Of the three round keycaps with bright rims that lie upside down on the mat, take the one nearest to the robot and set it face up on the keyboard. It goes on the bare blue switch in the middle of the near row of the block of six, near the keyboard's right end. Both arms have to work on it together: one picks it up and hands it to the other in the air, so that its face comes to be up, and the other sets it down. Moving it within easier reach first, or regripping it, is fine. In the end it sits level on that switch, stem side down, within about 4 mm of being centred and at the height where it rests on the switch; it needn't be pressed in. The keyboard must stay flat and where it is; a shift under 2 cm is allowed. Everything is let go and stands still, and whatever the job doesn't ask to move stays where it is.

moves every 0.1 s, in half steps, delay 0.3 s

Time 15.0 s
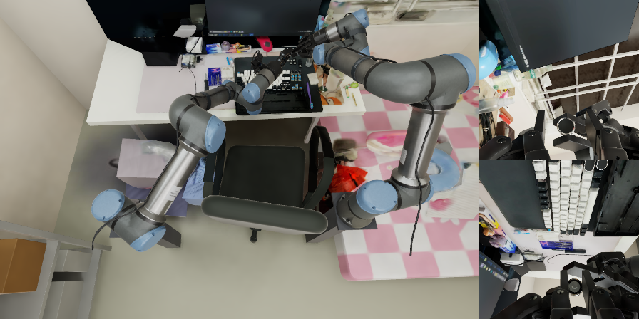C565 R558723492423563508498510401015 L557720493560501580515402490031

L500500500500500500485
R500500500500500500521 L500500500500500500485
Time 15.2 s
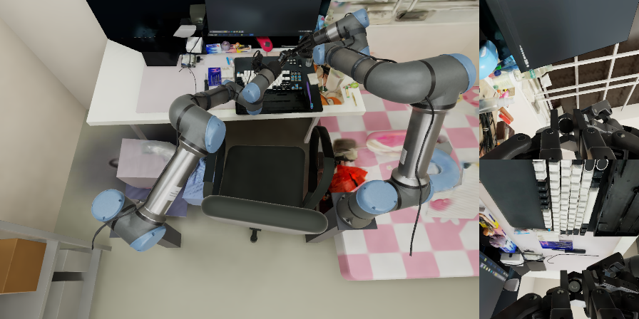C565 R558723492423563508498510401015 L557720493560501580515402490016

R500500500500500500521
R504500500500500500521
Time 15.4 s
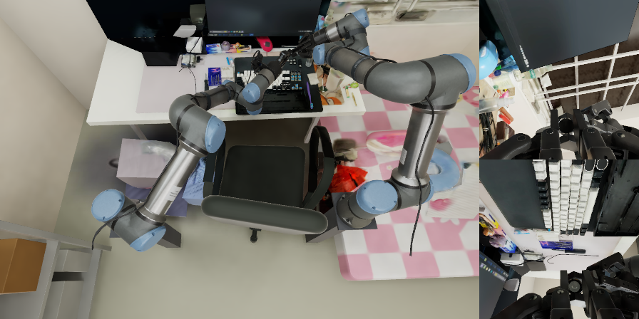C565 R558723492423563508498510401015 L557720493560501580515402490016

R506500500500500500512
R543490494
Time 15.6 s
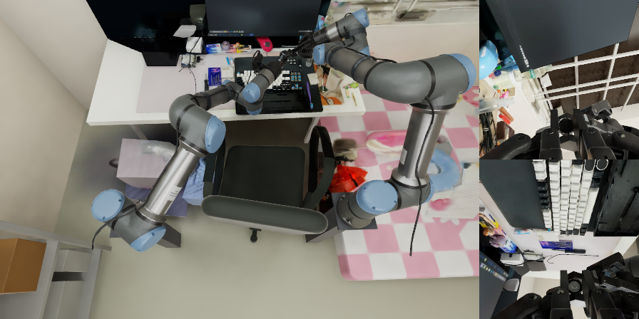C565 R558723492423563508498510401015 L557720493560501580515402490016

R578482489
R605466476 L503508499502502505490
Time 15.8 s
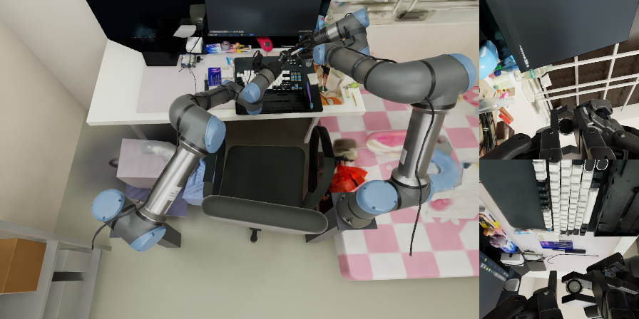C565 R558723492423563508498510401035 L557720493560501580515402490016

R602462466 L503514499504504512490
R599454458 L506534496511514531490
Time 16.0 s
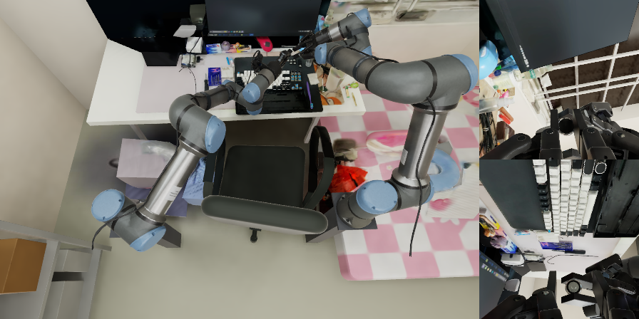C565 R560722492423563508498510401036 L557720493560501580515402490016

R597454457 L508548497518520546490
R584458463 L511552494523524559490
